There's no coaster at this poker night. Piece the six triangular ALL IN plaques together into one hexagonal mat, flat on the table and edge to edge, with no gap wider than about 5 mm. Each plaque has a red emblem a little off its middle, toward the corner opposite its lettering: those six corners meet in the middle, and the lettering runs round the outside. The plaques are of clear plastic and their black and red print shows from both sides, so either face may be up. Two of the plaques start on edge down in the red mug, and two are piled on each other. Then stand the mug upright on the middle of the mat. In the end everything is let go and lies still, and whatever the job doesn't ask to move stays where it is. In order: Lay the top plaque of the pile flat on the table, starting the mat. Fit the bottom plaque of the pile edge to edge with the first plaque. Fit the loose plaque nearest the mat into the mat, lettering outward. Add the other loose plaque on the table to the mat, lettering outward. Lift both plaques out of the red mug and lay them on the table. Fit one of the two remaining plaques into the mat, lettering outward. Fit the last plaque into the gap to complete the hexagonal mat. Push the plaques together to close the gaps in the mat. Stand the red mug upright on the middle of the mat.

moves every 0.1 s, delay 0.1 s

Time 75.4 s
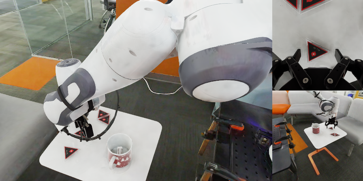C538 R450660368500600499565500424087e530525316

R502499499
R502499499
R502499499
R502499499
R502499499
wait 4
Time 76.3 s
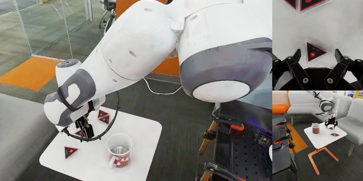C538 R451661368501600500565499424087e530525315

hold
hold
hold
hold
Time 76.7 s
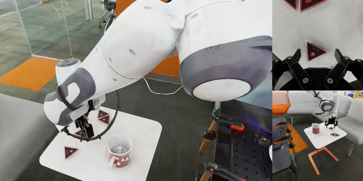C538 R451660368500600499565499424087e530525315

hold
hold
R499501500501500500460
R499501500501500500460
R499501501500500500460
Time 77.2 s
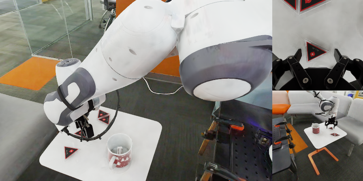C538 R451660368501600499565499424079e530524315

R499501501500500500460
R499501502500500500460
R500501502500500500460
R500501502500500500460
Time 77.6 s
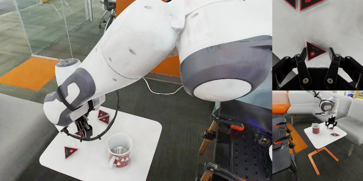C538 R451660368501600500565499424060e530524315

R500501502500500500460
R500501501
R500501501
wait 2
R499484502500497500490
R499466503501494500490
R500462506501486500490
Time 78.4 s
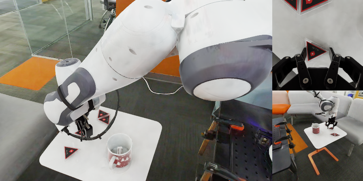C538 R451659369501600500566500425060e530524315

R502463506500479499490
R505473506500474498490
R508482506499472497490
R509489507499471497490
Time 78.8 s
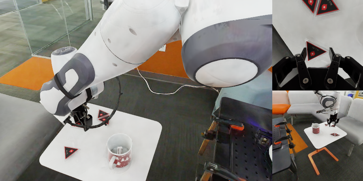C538 R449650372500600503578502438060e530518316

R508493507499471497490
R506495507498471498490
R504495505498470498490
R502495505498470498490
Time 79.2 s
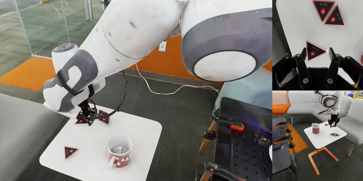C538 R452649377503600506593499464060e530517318

R500495506498470499490
R498496506498470499490
R497496507498470499490
R496496507498470499490
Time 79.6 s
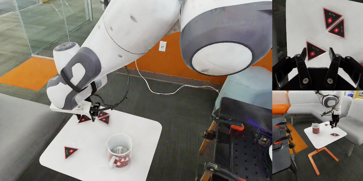C538 R453649380505600507600495491060e531516320

R494497508498470499490
R493497508498470499490
R493497509498470499490
R493497509498470499490
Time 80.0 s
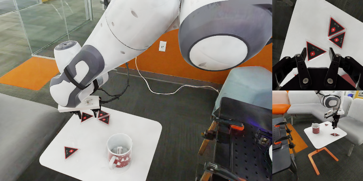C538 R454648383506599509598492516060e531516323

R493498509498470499490
R493498509498470499490
R493499509498470499490
R493499510498470498490
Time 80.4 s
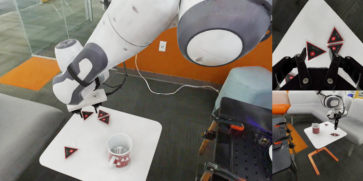C538 R454648387507599510589489545060e532517326

R493499510498470498490
R493500510498470498490
R494502510498470498490
R494505510498470498490
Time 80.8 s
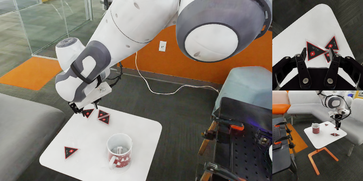C538 R454648391508599512572486568060e532517329

R493507511498470497490
R492513509498475498490
R492518506498481499490
R492518503498487500490
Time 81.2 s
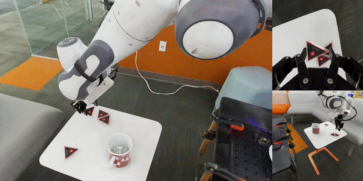C538 R455649394508599513554485583060e533519332

R492518501499491500490
R491516500499494501490
R491515499499495501490
R491514499499496501490
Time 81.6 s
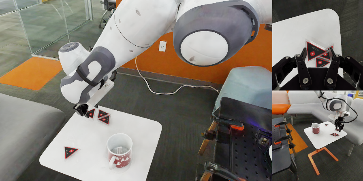C538 R455653394509599513551484585060e533522333

R491514500499496502490
R491513500499496502490
R492512501499496502490
R491509501499497502490
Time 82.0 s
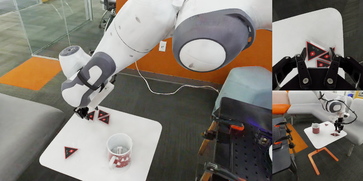C538 R455656394509599513550484585060e533525334

R491506501499497502490
R491505500499497502490
R491504499499497502490
R492504499498497502490
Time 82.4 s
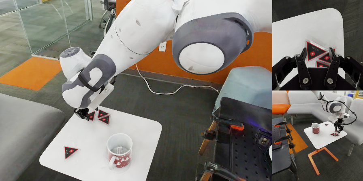C538 R455657395509599513550484585060e533527334

R492503499498497501490
R494503500499497501490
R496502500
R498502499
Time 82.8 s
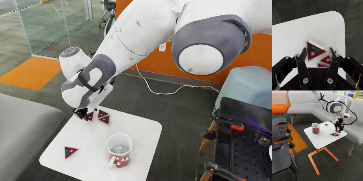C538 R453658395507599513549485586060e534528335

hold
hold
hold
R502499499
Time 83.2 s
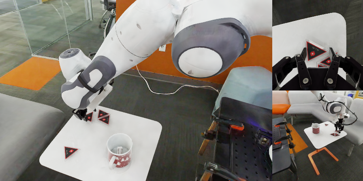C538 R452658394507599513548486587060e534529335

R502499500
R502499500
R501499500
R501498500
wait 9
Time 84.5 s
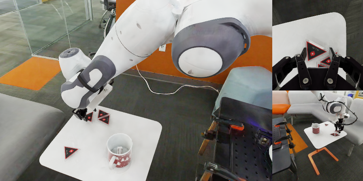C538 R452658394507599512548486587060e534529335

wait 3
R503501503
R505501506
R507501508
R508501510
R506501507
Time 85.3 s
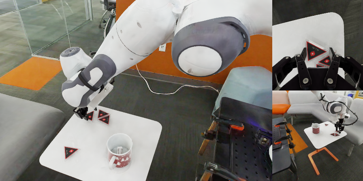C538 R454658396507599512548486587060e534529336

R505501506
R505501506
R504501504
R504501504
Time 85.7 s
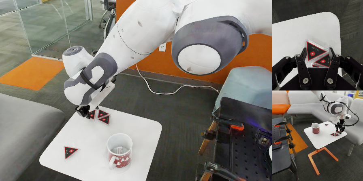C538 R455658398508599512548486587060e534529337

R504501504
R504500504
R504500505
R503500503
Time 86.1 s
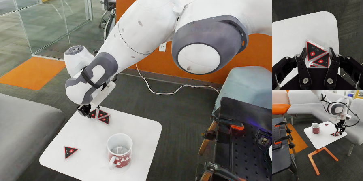C538 R456658399508599512548486587060e535529337

R502500502
hold
hold
hold
hold
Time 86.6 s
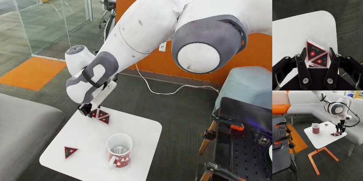C538 R457658400508599512548486587060e535529338

hold
hold
R499500498
R498500498
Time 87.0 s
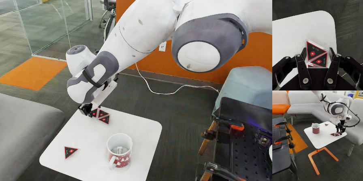C538 R457658401507599512548485587061e535528338

R498500498500500500527
R499500499500500500527
R499500500500500500527
R500501501500500500520
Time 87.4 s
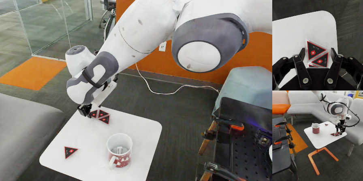C538 R456658400507599513547485587073e535528337

R500501501500500500510
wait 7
R500491501
R500481501
R497468487499505501500
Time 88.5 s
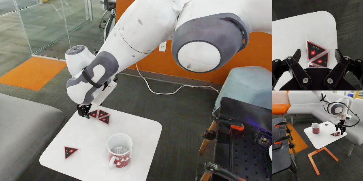C538 R456658400507599513547485587087e534527337

R495457473498510502500
R494464458498515502500
R495475449498519502500
R498487448498519502500
